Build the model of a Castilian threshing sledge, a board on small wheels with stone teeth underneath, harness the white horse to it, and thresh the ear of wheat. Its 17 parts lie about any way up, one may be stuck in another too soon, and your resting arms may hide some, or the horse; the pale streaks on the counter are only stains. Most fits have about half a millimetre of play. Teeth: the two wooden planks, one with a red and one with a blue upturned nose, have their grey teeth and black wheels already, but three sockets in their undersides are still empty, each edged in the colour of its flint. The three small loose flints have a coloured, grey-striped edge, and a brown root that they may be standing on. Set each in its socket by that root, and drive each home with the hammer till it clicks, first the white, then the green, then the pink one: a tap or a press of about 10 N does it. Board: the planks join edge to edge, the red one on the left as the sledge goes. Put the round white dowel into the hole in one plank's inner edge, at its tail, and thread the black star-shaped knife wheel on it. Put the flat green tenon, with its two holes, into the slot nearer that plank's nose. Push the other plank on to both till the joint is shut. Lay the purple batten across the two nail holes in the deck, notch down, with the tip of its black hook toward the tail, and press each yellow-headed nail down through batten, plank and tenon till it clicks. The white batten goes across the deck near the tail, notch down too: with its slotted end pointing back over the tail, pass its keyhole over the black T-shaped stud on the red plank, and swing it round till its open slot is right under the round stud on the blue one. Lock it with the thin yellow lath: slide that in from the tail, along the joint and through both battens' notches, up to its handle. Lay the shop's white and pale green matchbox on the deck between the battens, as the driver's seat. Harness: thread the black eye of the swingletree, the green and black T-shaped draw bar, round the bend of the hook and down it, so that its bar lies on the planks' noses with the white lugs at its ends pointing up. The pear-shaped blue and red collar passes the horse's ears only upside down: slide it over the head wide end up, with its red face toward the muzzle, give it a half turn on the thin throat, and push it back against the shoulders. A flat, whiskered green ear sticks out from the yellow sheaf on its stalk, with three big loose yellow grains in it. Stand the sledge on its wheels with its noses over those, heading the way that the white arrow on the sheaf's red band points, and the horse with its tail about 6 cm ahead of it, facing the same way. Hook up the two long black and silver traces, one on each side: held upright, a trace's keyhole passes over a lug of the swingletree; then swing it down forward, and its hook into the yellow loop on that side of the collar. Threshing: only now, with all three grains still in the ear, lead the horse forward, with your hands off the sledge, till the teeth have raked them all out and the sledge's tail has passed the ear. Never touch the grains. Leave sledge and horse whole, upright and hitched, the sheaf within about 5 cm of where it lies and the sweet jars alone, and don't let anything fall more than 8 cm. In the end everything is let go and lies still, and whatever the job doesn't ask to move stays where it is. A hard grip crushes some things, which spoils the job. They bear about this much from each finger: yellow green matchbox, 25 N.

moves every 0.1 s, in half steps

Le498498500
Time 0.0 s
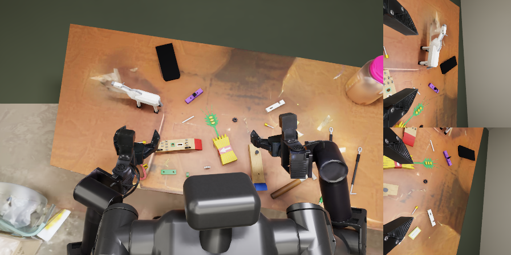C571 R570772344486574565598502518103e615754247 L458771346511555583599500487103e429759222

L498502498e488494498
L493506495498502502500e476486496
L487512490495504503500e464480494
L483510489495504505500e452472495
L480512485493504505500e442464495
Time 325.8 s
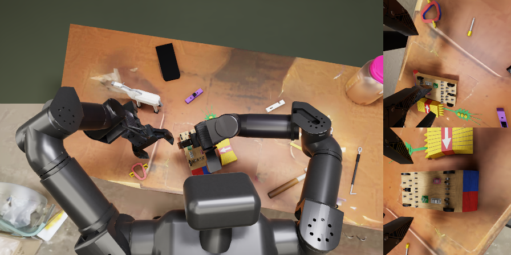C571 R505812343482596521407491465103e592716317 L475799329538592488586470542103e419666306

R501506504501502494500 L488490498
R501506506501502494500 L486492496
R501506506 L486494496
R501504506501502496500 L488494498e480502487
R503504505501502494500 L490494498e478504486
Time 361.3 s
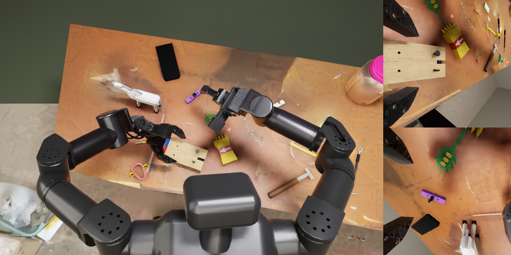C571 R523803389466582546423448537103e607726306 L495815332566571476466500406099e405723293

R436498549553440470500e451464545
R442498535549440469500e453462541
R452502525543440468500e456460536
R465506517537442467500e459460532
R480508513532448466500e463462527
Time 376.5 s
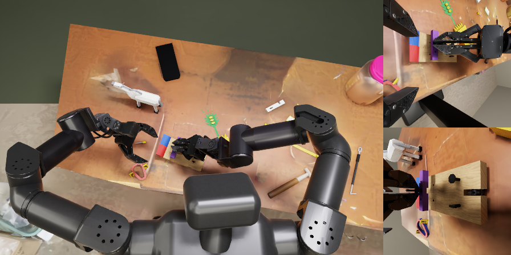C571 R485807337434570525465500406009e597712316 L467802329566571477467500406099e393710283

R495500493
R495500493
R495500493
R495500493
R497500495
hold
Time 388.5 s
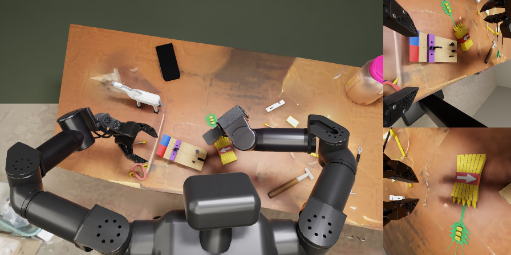C571 R558804356535592520450500586035e605721309 L467802329566571477467500406099e393710283

R525502510500524502500
R521502511500520502500
R519504507499522504500
R524506504499524504500e497490506
R524508502497522504500e497486508
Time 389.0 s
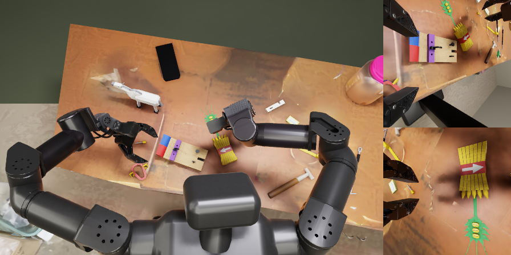C571 R564805358535593511471500596035e605719310 L467802329566571477467500406099e393710283

R525502510500522502500
R525502510500524502500
R521506507499522504500
R522508503499522504500
R526508504499526504500e500498502
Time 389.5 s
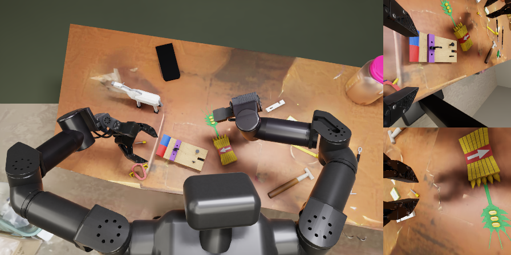C571 R570806360534594503491500600035e605719310 L467802329566571477467500406099e393710283

R524508504499524504500e500494502
R524504512502522502500
R525506510499524504500
R523508506499522504500
R522508503499520504500
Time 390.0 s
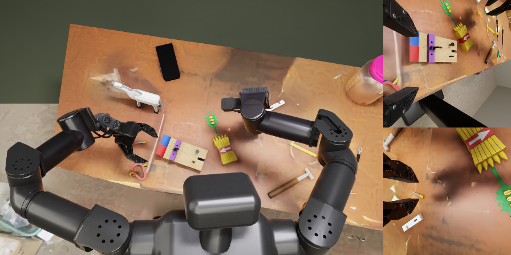C571 R576807362531595497510500600035e605720310 L467802329566571477467500406099e393710283

R520508501500520502500
R520508503500520502500
R514508502500516502500
R512508502502514502500
R510508502500514502500
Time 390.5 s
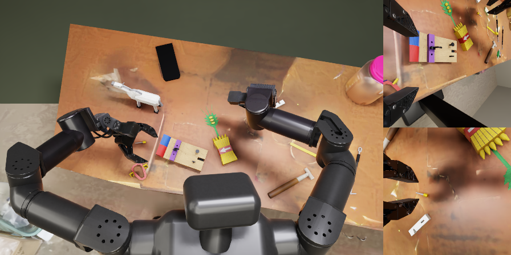C571 R581809364528596493526500596035e605721309 L467802329566571477467500406099e393710283

R510508500499512504500
R508506501500510502500
R508506499500510502500
R508506499500510502500
R504504499500508502500
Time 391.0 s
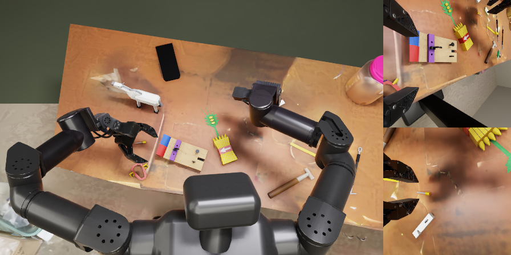C571 R584810364525596490535500594035e605723309 L467802329566571477467500406099e393710283

R504506499500506500500
R504506499500506500500
R502506498500506502500
R502506498500506502500
R504506499500506500500
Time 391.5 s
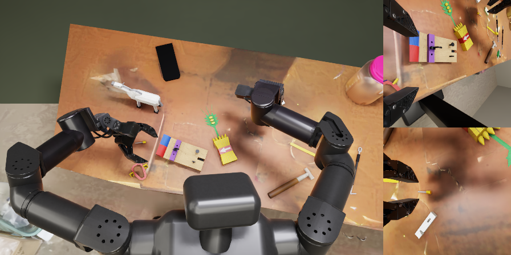C571 R586810365524596490540500592035e605723309 L467802329566571477467500406099e393710283

R504506499500506500500
R502506498500506502500
R502506498500508502500
R504506499500508502500
R502506500500506502500
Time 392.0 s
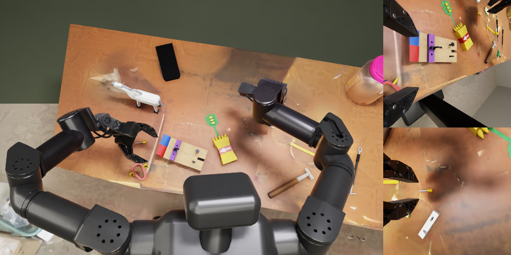C571 R587811365522597489546500589035e605724308 L467802329566571477467500406099e393710283

R502506500500506500500
R498504498
R496504497
R496504497
R494502497
R494502497
R494502497
R494502497
R494502497
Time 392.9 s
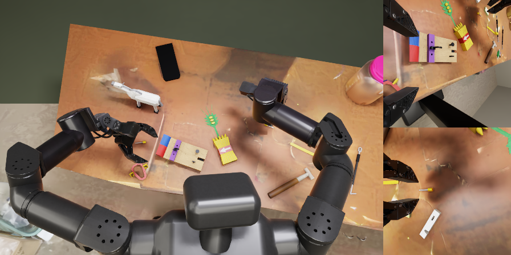C571 R588811365522597488548500588035e604724308 L467802329566571477467500406099e393710283

R496502497
hold
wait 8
R500512500
R498522500500498500500
R498526500
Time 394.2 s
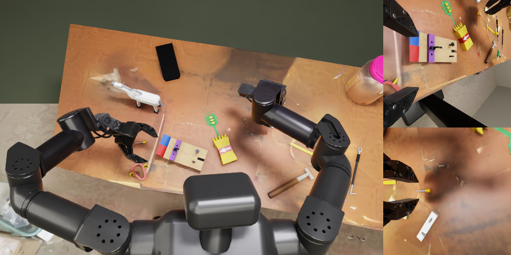C571 R587814365523597488547500588035e603726308 L467802329566571477467500406099e393710283

R500522500
R500514500
R500514500498498500500
R498516502
R500516500
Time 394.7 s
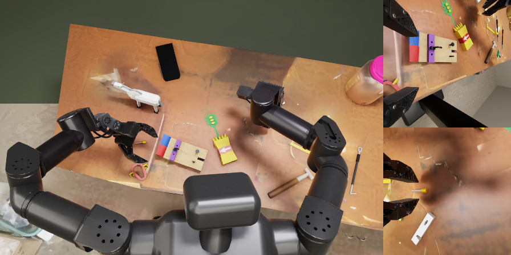C571 R587818365523597488546500589035e602728308 L467802329566571477467500406099e393710283

R500514500
R500512500
R498512500
R500512500
R500510500
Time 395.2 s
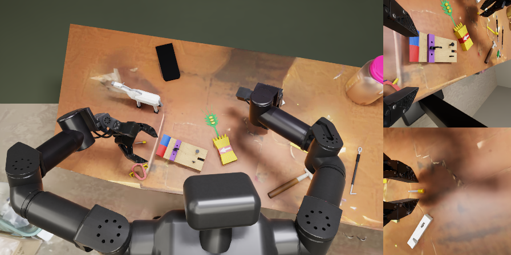C571 R587821365523597488546500589035e600730307 L467802329566571477467500406099e393710283

R500508500e499514492
R500508500e499514492
R500510498
R502508500
R502508502
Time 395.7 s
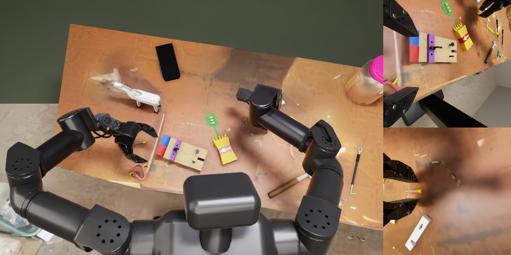C571 R587823365523597488546500589035e599732306 L467802329566571477467500406099e393710283

R502506500
R502504500
R502506502
R502508500
R500508500
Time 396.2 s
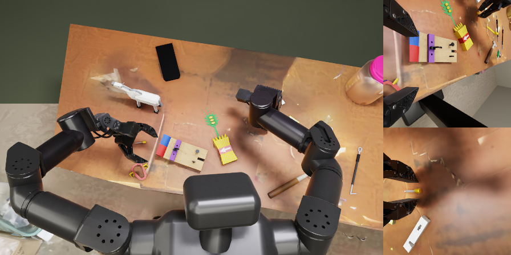C571 R587825365523597488546500589035e599733306 L467802329566571477467500406099e393710283

R500508500
R500504500
R502502500500498500465
R502500502502498500465
R502500500502500500476
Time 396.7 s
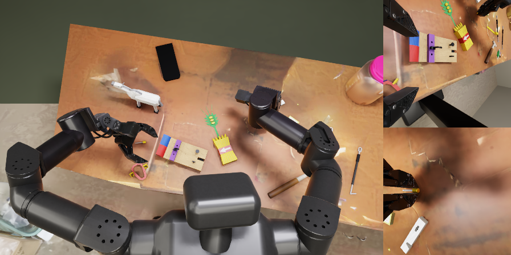C571 R587826365523597488545500589010e599733306 L467802329566571477467500406099e393710283

R504500499500502500491
R504500501500500500491
R506500501500500500491
R504500501
R504500501
R504500501
R504500501
R504500501
R504500501
R504500501
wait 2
